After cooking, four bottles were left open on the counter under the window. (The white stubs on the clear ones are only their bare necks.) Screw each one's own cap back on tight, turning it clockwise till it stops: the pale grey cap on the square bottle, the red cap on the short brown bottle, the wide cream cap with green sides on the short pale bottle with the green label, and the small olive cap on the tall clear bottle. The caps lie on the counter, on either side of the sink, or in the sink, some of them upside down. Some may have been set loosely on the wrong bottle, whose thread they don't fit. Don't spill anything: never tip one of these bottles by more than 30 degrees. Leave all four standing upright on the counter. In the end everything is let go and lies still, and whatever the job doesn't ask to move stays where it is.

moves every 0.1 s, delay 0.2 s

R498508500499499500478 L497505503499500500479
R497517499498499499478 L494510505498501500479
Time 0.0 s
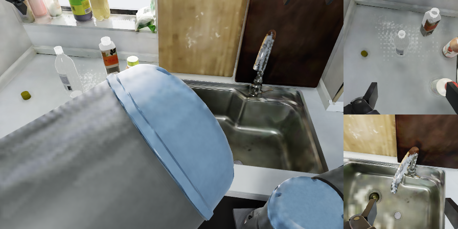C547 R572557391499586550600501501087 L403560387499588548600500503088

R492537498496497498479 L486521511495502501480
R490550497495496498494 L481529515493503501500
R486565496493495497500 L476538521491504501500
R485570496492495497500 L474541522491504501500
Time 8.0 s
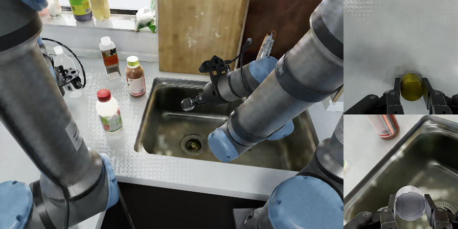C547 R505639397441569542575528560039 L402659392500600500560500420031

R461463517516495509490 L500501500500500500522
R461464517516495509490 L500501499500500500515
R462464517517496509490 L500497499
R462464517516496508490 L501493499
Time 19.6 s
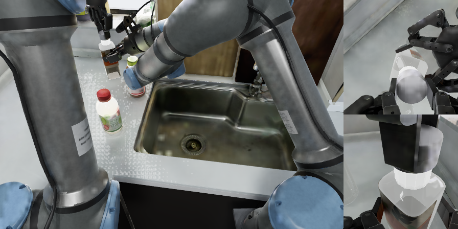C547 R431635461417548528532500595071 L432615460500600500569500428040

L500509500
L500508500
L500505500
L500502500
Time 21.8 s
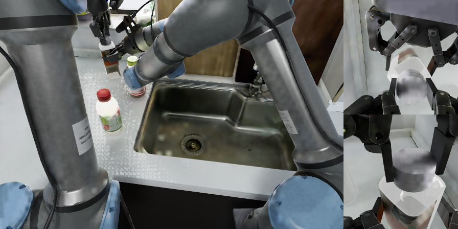C547 R431635461417548528532500595071 L432620461500600500476500403040

L500502500500532500490
L500502500500532500490
L500501500500532500490
L500500500500500500490
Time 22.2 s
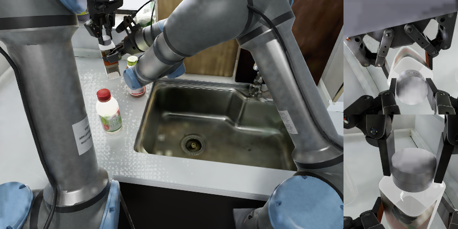C547 R431635461417548528532500595071 L432621461500600500440500420040

L500500500500500500490
L500500500500484500490
hold
hold
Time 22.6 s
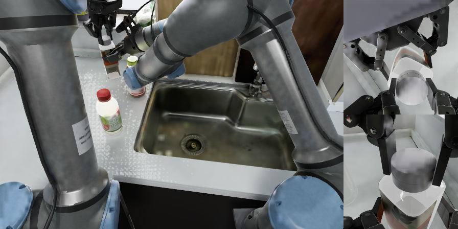C547 R431635461417548528532500595071 L432621461500600500441500419040

hold
L500500500500506500490
L500499500500511500490
L500499500500524500490
L500499500500532500490
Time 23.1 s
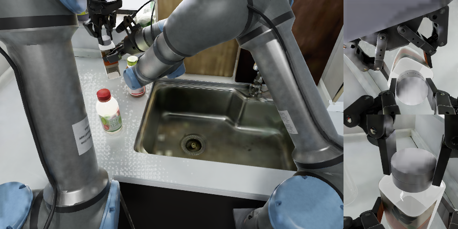C547 R431635461417548528532500595071 L432621461500600500438500422040

L500499500500539500490
L500499500500539500490
L500500500500500500490
L500500500500500500490
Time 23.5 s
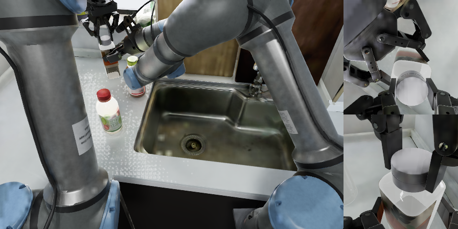C547 R431635461417548528532500595071 L432621461500600500412500452041

L500500500500494500490
L500500500500511500490
hold
L500500500500510500490
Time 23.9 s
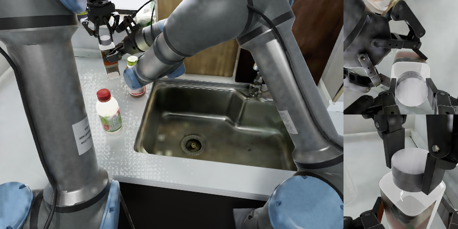C547 R431635461417548528532500595071 L432621460500600500410500457041

L500500500500521500490
L500500500500518500490
L500499501500508500490
hold
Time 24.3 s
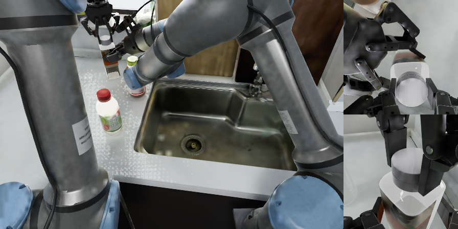C547 R431635462417548528532500595071 L432621460500600499403500474040

hold
hold
hold
hold
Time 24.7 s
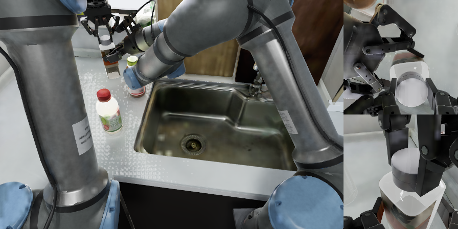C547 R431635462417548528532500595071 L432621460500600499403500474040

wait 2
L500498501
L500497501
L500497501
L500497501
L500498501
L500498501
L500498501
L500498501
L500498501
L500498501
L500498501
L500497501
L500496501
L500495501
L500495501
R500501499 L500495501
R500502499 L500500500
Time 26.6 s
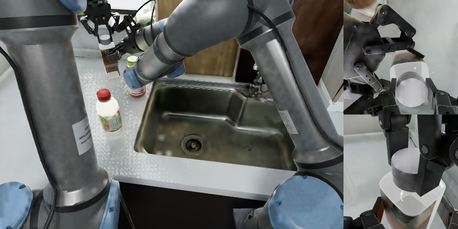C547 R431634462417548528532500595071 L432620460500600499403500474040

R500502499
R500503499
R500502499 L500499499
R500502499
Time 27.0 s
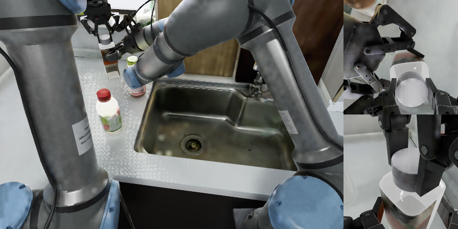C547 R431634462417548528532500595071 L432620460500600499403500474040

R500502499 L500500499
R500503499 L500501500
R500502499 L500502500
R500502499 L500502500
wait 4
R500501500500500500516 L500501500499500500521
R500502500500500500516 L500502500499500500521
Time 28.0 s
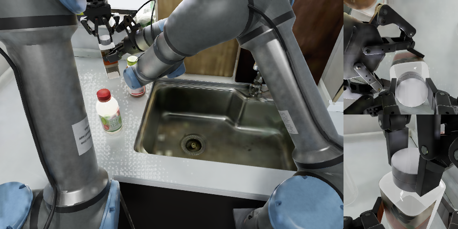C547 R431635461417548528532500595071 L432620460500600499403500474040

R500502500500500500516 L500502500499500500521
R500502500500500500514 L499502500500500500514
R500503500
R500503500
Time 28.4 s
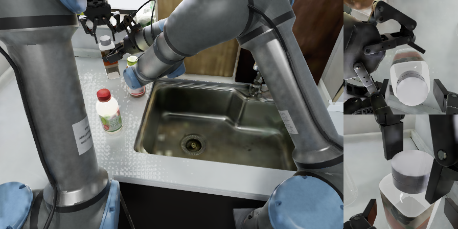C547 R431634461417548528532500595087 L432621460500600499403500474061

R500503500
R500503500
R500502500
hold
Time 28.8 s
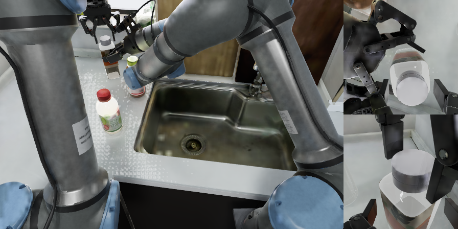C547 R431635461417548528532500595087 L432621460500600499403500474061

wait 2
R502497499 L500497500
R503494499 L500494500
R509485497 L500486500
R513478497 L500479500
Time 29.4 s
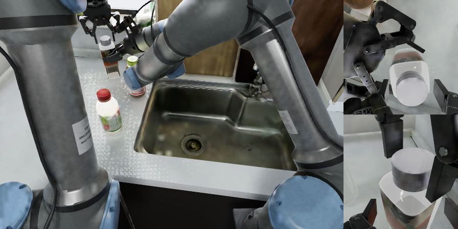C547 R431635461417548528532500595087 L432621460500600499403500474061

R521464492499501501500 L500469495501497499500
R526455489499502501500 L500464490500494498500
R533455477495506504500 L506467480500486497500
R536463468493509506500 L512474474500481497500
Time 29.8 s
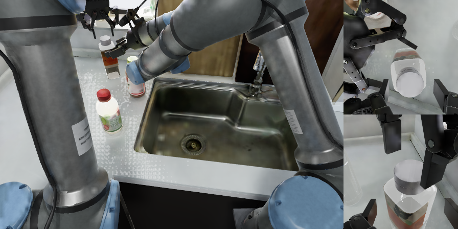C547 R437624459417548528533501595087 L432612458501600499404501471061

R540478456492512509500 L523485467500475498506
R542486451494512510500 L531490466500474499506
R545497449497510509500 L539494468500473501505
R545501450500507508500 L542494470500473502500
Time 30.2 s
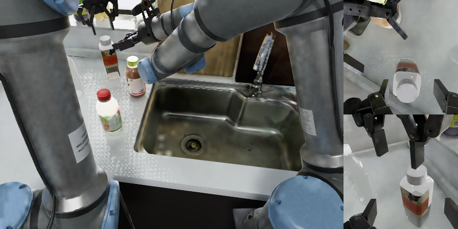C547 R451614445417543535544513589087 L439605448504600499416503446067

R546513454504506504500 L541494472500473503500
R546523458506506502500 L539494471500472503500
R539533466509505498500 L532495473500474502500
R532537472510504496500 L527496475500476502500
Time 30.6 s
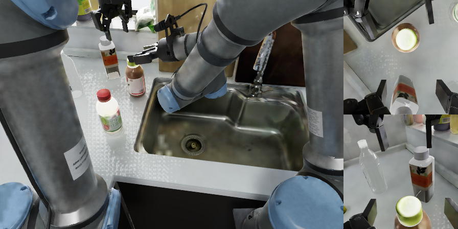C547 R468618428417536543551513585087 L453604438501600499439500421066

R519535483509503495500 L517507483500483501500
R512530490507503496500 L511517489500489501500
R500518499504501498500 L504519496500496500500
R494511503 L503514498
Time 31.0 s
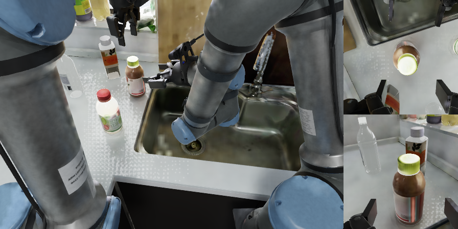C547 R477630421421534551555502584087 L461606431500600499459499409066

R493503504 L501506500
R497502502 L501503500
hold
hold
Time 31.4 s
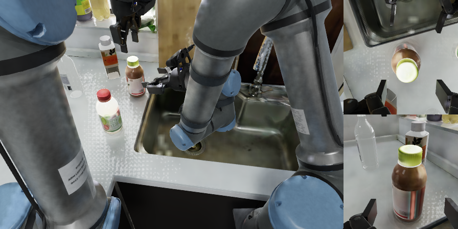C547 R475633422421534551555500584087 L461609431500600499460499408066

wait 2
R498501502 L500502500500500500490
R495502504 L500506500500500500489
R489505509 L501513500500500500490
R485507512 L501519500
R481509515 L501524500
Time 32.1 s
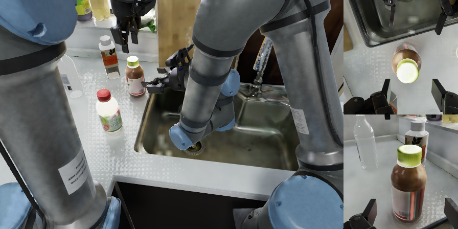C547 R474633423421534551555500584087 L461611431500600500460499408056

R479510516 L500526500
R478510516 L500525500
R478510516 L500522499
R480509514 L500515499
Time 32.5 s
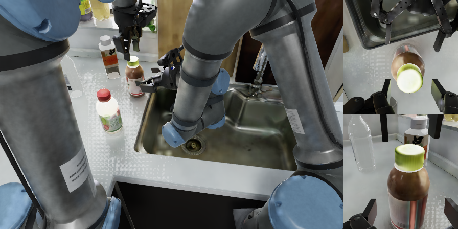C547 R467637429421534551555500584087 L462620431500600499460499408056

R481508512 L500511499
R487506508 L500505500
R491504505 L500503499
R496502503499500500460 L500501499500500500460
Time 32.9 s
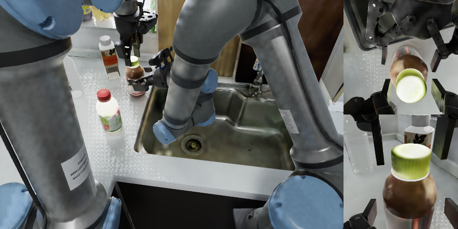C547 R460640433421534551555500584087 L462624431500600499460499408056

R497501501499500500460 L500501499500500500460
R499500500500500500460 L500501500500500500460
R500499500501500500460 L500500499500500500461
R500499500501500500460 L500500499500500500461
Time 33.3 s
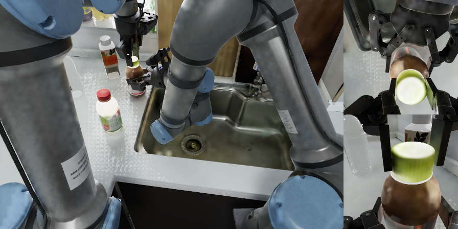C547 R459641433421535551555501584067 L462624431500600500460500408040

R500499500500500500460 L500500499500500500461
R499499500500500500460
L500497499
L500494499
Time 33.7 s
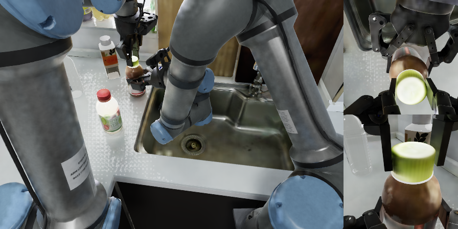C547 R459641433421535551555500584067 L462624431500600500460500408040

L500486499
L500478501
L499473500
L498472500500499500490
L487477495500495500490
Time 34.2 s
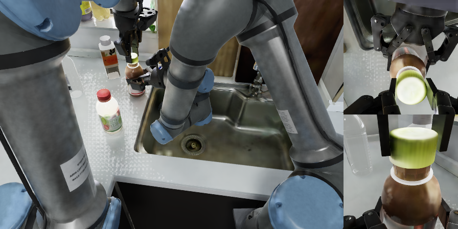C547 R459640433421535551555500584067 L462618431500600499460499408040

L477481492500491500490
L460498485500485500490
L452511481500481500490
L444531477500478500490
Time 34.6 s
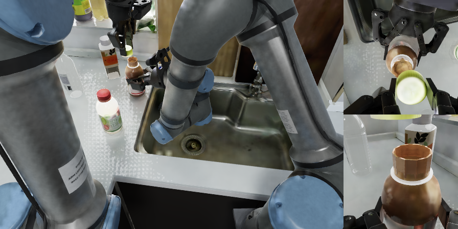C547 R459640433421535551555500584067 L455612428500600499469499405040

L444541477501478500490
L447554478500479500490
L451559480500481500490
L462561485500485500490
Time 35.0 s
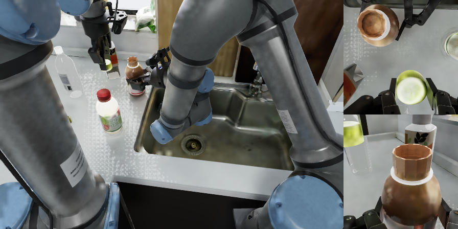C547 R459640433421535551555500584067 L435626419500600499495499400040

L470561488500489500490
L483552493500493500490
L489544495500496500490
L496531498
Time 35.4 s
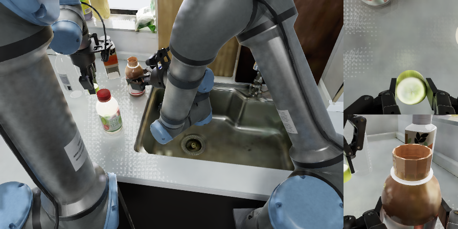C547 R459640433421535551555500584067 L425644415500600499510499400040

L498525499
L500516500
L500513500
L500508500
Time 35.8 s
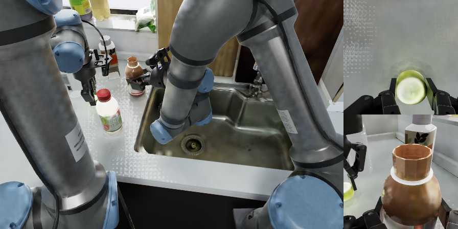C547 R459640433421535551555500584067 L423657414500600500512500401040

L500507500
L500503500
hold
L500501500500500500522
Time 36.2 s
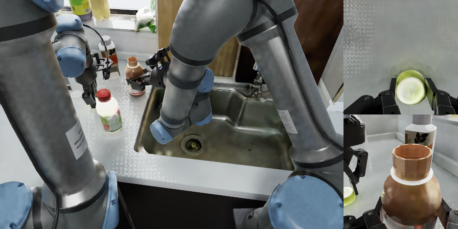C547 R459640433421535551555500584067 L423659414500600500512500401040

L500501500500500500522
L500500500500500500522
L500500500500500500514
hold
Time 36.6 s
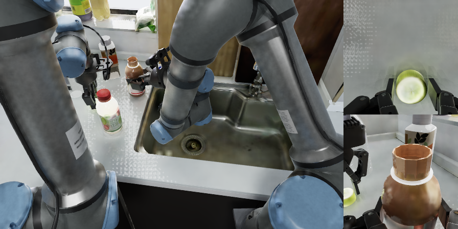C547 R459640433421535551555500584067 L423659414500600500512500401061

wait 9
L500497500
L500493500
L500482500
L499473501
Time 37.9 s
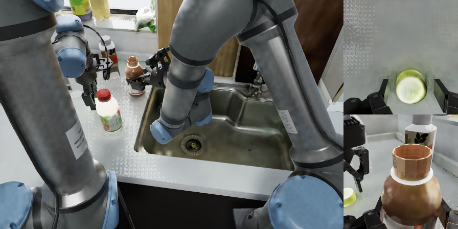C547 R459640433421535551555500584067 L423658414500600499512499401062

L502457496500496500500
L504448491500493500500
L508438484500487500500
L510436481500484499500
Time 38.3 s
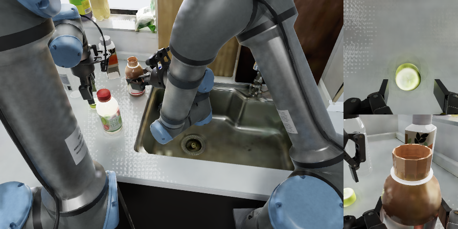C547 R459640433421535551555500584067 L423648413500600499514499401062

L513434477500482499505
L513434476500482499505
L521440470500482501505
L527445466500481501500
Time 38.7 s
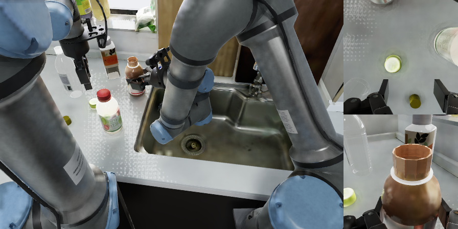C547 R459640433421535551555500584067 L427625406501600499533499406064

L534457461500481501500
L534464461501481501500
L528486469501486501500
L521503477500490501500
